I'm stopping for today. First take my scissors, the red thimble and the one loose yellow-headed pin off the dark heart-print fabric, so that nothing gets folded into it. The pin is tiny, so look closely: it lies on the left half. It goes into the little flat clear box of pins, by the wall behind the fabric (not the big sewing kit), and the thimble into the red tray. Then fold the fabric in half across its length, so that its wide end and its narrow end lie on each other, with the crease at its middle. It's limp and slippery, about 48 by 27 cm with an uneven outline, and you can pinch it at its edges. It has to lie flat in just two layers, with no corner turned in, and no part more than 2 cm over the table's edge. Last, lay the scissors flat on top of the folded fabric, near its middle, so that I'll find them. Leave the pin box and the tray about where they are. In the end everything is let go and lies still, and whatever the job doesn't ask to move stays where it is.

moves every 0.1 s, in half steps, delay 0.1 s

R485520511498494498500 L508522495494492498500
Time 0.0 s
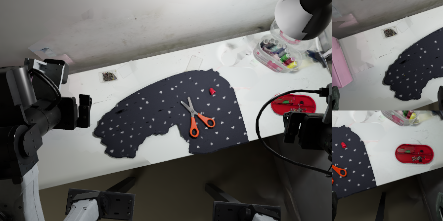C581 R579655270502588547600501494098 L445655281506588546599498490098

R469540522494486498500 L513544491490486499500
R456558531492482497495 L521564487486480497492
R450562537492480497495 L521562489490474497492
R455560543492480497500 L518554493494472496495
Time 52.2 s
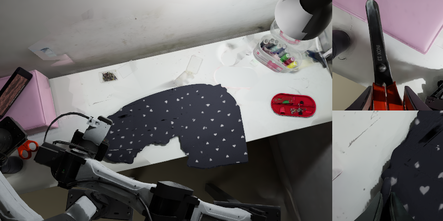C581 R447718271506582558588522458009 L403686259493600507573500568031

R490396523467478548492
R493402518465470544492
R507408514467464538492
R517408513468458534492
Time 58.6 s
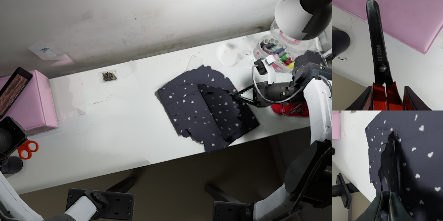C581 R553703293419559508559577524008 L403686259493600507573500568031

R515514513495506514493
R517522515491510521493
R519530517490516529493
R519532517490520533493
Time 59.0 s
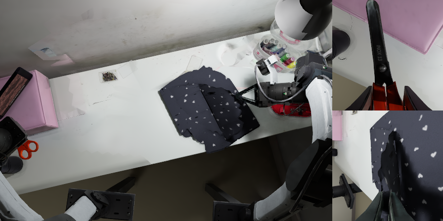C581 R554703293418556508557580520008 L403686259493600507573500568031

R517534517492524535493
R515536515492524535493
R509532515494520530493
R507530518496518526493
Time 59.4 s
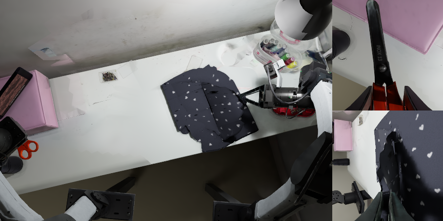C581 R557706293413547514548587510009 L403686259493600507573500568031

R505528516500516526493
R507530516500518526493
R507528516499514522493
R509528515499514522493
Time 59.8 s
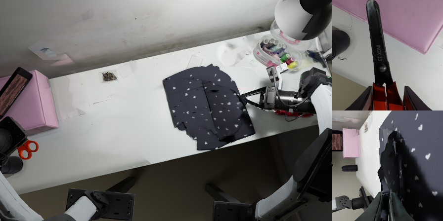C581 R558708293410540519542591505009 L403686259493600507573500568031

R509530515499516522493
R507528514501514520493
R507524514501510516493
R505520516503506512493
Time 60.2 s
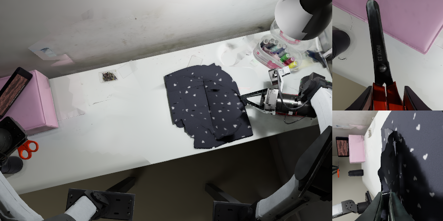C581 R559709293409535523536593502009 L403686259493600507573500568031

R503518516503506512493
R503518516503506510493
R503518514503506510493
R505516512503504508493
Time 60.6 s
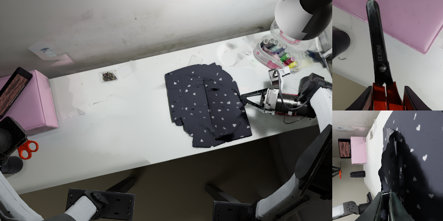C581 R559710293409533525534594501009 L403686259493600507573500568031

R505512508
R502506504
R502502504506498496493
R502502502506498496493
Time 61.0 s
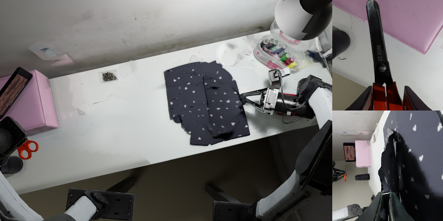C581 R559711294408529527530596499009 L403686259493600507573500568031

R502502502504498496493
R502502502504498496493
hold
R500502502504498496521 L526506506500502500500
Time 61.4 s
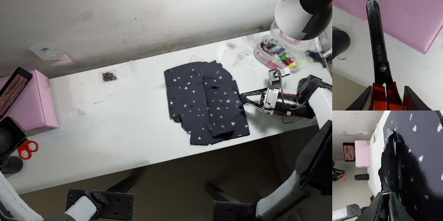C581 R559711294408529527530595500009 L403686259493600507573500568031

R500500500502498496521 L555510514500506500500
R500500500502498498516 L579514519500510500500
R496490496494502504500 L586512522500510502500
R496488496493502509500 L582514523502506502500
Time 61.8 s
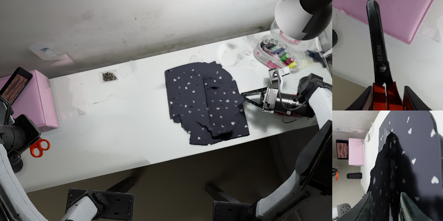C581 R560713295409532526535594506028 L412688261495600506577500563031

R494488496491502509500 L551510515
R512480495491502509500 L549512515500498502500
R530474494492502507500 L555512516500498502500
R548470493494502506500 L576516521500504502500
